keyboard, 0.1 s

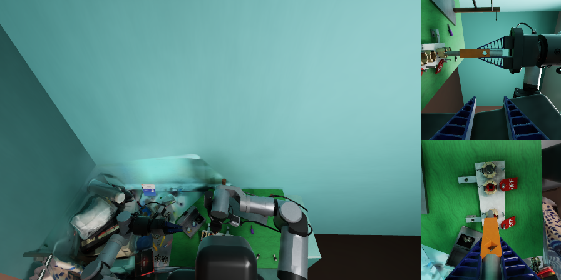R 7 1034 405, -1 100 1, -21 1 -98, 22. L -163 1008 389, 100 0 -2, 0 -100 0, 40. Camera 1267, -1 71 71, 100 2 0

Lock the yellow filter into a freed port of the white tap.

R> d5 x22
